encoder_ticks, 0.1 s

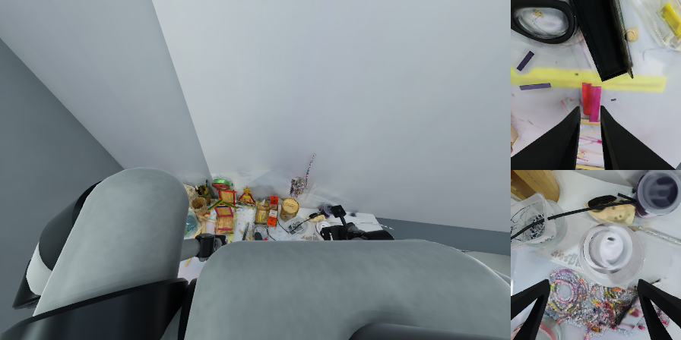R joints 51 37 23 -147 19 63 -13, 304 -278 145, 44 8 -89, 17 -98 0, 89. L joints -8 59 -66 -104 -28 37 -32, 251 227 27, 0 0 -100, -100 5 0, 19. Torso joints 411. Base. Camera 65 59 788, 69 0 -72, 0 -100 0
2631,2472,2311,380,2262,2760,1902,89,1961,2716,1292,868,1731,2469,1684,19,411,0,0,2048

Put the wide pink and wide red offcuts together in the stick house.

2631,2472,2311,380,2262,2760,1902,89,1961,2700,1292,895,1708,2447,1680,27,411,0,0,2048
